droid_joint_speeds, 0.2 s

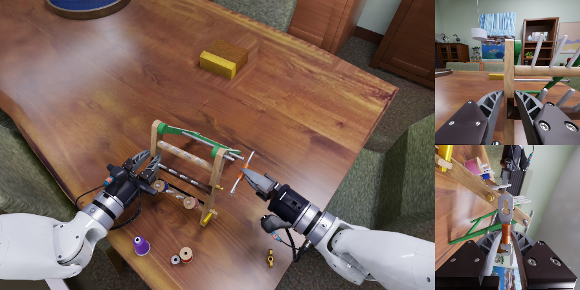R joints -2 -57 -56 -91 -16 9 -60, 459 55 177, 38 92 5, -24 5 97, 14. L joints 3 -11 62 -110 -56 -55 38, 459 299 147, 97 -23 -2, -23 -97 0, 16. Camera 84 6 804, 56 18 -81, 30 -95 0

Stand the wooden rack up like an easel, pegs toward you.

[0.00, 0.00, 0.00, 0.00, 0.00, 0.00, 0.00, 1.00, 0.17, -0.04, -0.10, 0.02, 0.19, -0.10, 0.22, 1.00]
